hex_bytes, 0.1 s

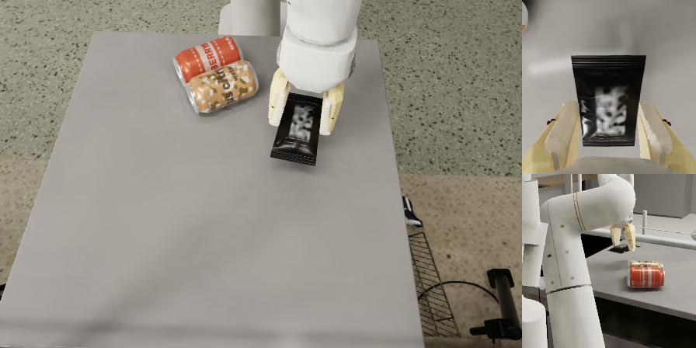R 64 449 318, -4 99 -14, 98 1 -21, 59. Camera 523, 1 89 45, 100 -1 0

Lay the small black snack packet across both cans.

84B7807D07EB7F4789AC4
